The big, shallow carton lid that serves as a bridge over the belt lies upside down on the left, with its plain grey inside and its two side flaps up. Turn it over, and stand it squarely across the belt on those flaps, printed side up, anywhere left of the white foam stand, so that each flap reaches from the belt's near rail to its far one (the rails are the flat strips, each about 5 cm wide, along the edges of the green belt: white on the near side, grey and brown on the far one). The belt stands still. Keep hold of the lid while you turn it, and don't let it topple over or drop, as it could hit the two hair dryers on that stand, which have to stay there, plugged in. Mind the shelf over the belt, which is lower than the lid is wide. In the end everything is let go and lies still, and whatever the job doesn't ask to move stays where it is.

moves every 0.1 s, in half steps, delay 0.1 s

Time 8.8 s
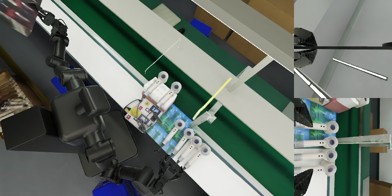C572 R552820250557557559573499431095e443814236 L306735494433428520571447546004e351786407

L505530538513530452496
L510552543505534454496
L514564542502536458496
L525584541496538463496e499538462
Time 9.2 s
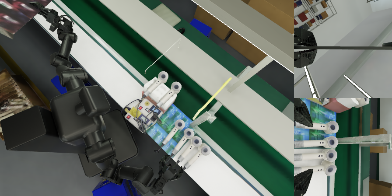C572 R552820250557557559573499431095e443814236 L305747502417455534555422530004e353789406

L532592537493540467496e498542451
L541604530491540471496
L550602525490540478496
L567600523490542482496
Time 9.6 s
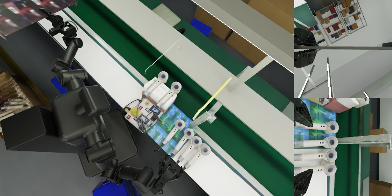C572 R552820250557557559573499431095e443814236 L311769509422477559543412522004e352796396

L573600517490540485496
L583594514491540487496
L589592513491542487496e503530435
L598586508492542489496e503526435
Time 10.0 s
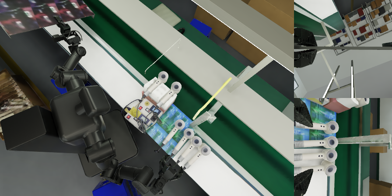C572 R552820250557557559573499431095e443814236 L327792513442492581538409518004e350801384

L597584502493540488496
L601576497496540489496
L605576493494540489496
L609572486494540489496
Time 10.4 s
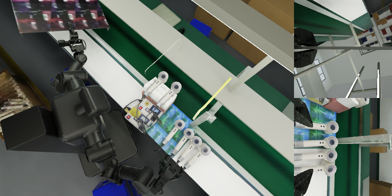C572 R552820250557557559573499431095e443814236 L348811513466502594534407514004e350804373

L611568482495540491496
L610564476497538490496
L611564474497538490496e478484485
L614562467496538489496e474480494
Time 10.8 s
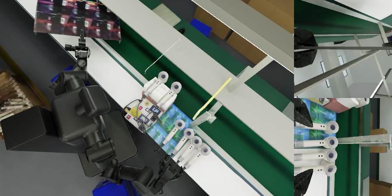C572 R552820250557557559573499431095e443814236 L370826509494508600528405509004e348804366

L618558465495540491496
L619554463496540489496
L616552462496540489496
L614552458496540489496e486486521
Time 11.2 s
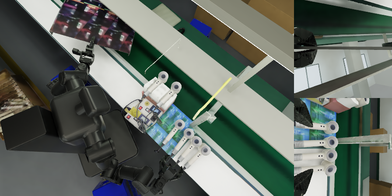C572 R552820250557557559573499431095e443814236 L394840501523511597522403506004e345801366

L615550455496540489496e489488529
L616548450494540489496
L616548446493540488496
L607540450493536488496
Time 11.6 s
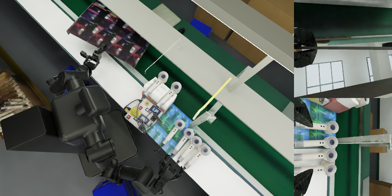C572 R552820250557557559573499431095e443814236 L418851490550513586516401506004e345800371

L599534455493534488496
L581524465494528489496
L567516472497522490496
L543506483499514494496
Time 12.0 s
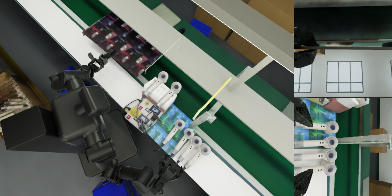C572 R552820250557557559573499431095e443814236 L434858481567514573510401509004e347801376

L531500490500508496496
L515494499
L508492502
L505490504
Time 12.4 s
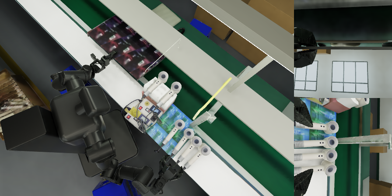C572 R552820250557557559573499431095e443814236 L437860479570514570510401510004e348801378

L505488504
L506488503
L505488504
L504490503
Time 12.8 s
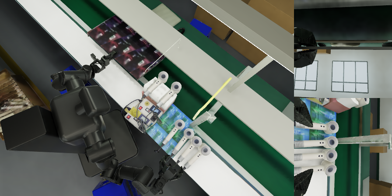C572 R552820250557557559573499431095e443814236 L437859480570513570509401509004e348801378

L503494501
L501496502
hold
hold
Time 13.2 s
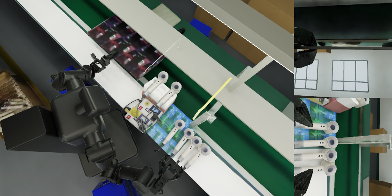C572 R552820250557557559573499431095e443814236 L438859480570512570509401509004e349801379

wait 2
L506504506
L511508512
L527520524
L538528532
L543532533
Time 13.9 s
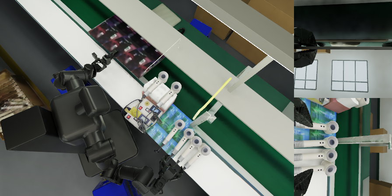C572 R552820250557557559573499431095e443814236 L442862485570512571509401509004e353803383

L542534532
L526542518500500500514
L510544506
L500548496498500501506
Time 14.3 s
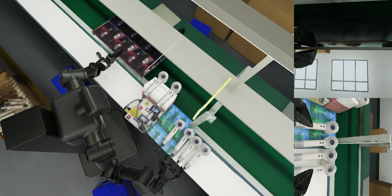C572 R552820250557557559573499431095e443814236 L447869489570511571508401508013e362807388

L498550492
L498548492497502504505
L497550490497502504506
L498544492498500501512
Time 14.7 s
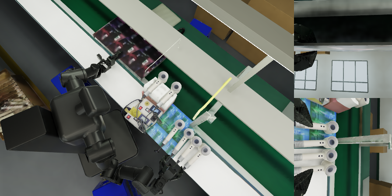C572 R552820250557557559573499431095e443814236 L446876488570511571508401508017e368808390

L499540494498500501509
L501530493496500502509
L501524493496500502505
L499516494
